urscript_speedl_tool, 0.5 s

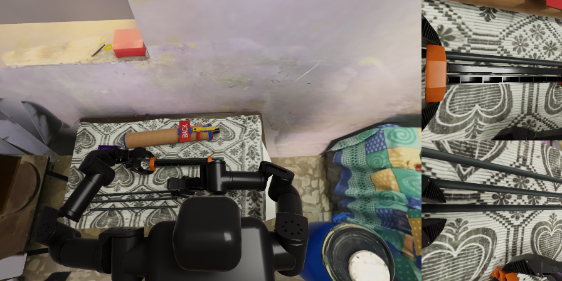R -187 1132 164, -62 78 -2, -5 -1 100, 21. L -304 1122 290, 54 84 2, 4 0 -100, 68. Camera 1153, -1 94 35, 100 1 0

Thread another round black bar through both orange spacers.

speedl(in_tool([0.002, -0.001, 0.008, 0.01, -0.02, -0.01]), a=5) # right
rq_move(255) # right
speedl(in_tool([0.000, 0.000, 0.000, 0.00, 0.00, 0.00]), a=5) # left
rq_move(115) # left
